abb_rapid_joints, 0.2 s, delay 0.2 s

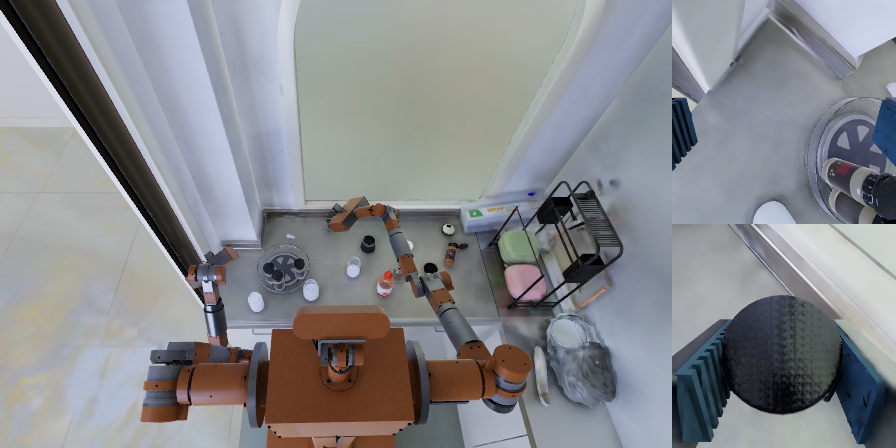R joints 156 -99 -100 -22 39 56 -53, 731 -7 87, 42 56 -72, 80 -60 0, 41. L joints -104 -98 98 -136 11 116 -38, 467 385 167, 56 -1 -83, 51 -79 35, 88. Camera -171 28 1332, 57 -3 -82, -2 -100 3
T_ROB_R: MoveAbsJ [155.9,-98.6,-99.5,-21.5,38.9,56.4,-52.7], vmax, fine, tool0;
T_ROB_R: g_MoveTo 40.7;
T_ROB_L: MoveAbsJ [-103.6,-98.3,98.2,-136.0,11.4,116.5,-37.6], vmax, fine, tool0;
T_ROB_L: g_MoveTo 88.0;

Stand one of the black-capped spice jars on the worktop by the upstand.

T_ROB_R: MoveAbsJ [156.1,-98.6,-99.2,-19.8,39.6,55.4,-54.4], vmax, fine, tool0;
T_ROB_R: g_MoveTo 61.1;
